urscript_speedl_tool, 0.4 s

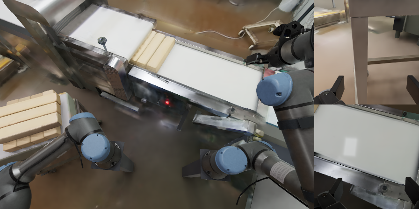R 440 493 451, 4 87 49, 100 1 -10, 88. L -1029 1271 26, -25 38 89, 96 -1 28, 88. Camera 920, 2 89 46, 100 -2 0

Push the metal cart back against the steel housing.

speedl(in_tool([0.000, 0.000, 0.000, 0.00, 0.00, 0.00]), a=5) # right
rq_move(0) # right
speedl(in_tool([0.011, -0.021, 0.005, 0.02, 0.01, 0.01]), a=5) # left
rq_move(0) # left
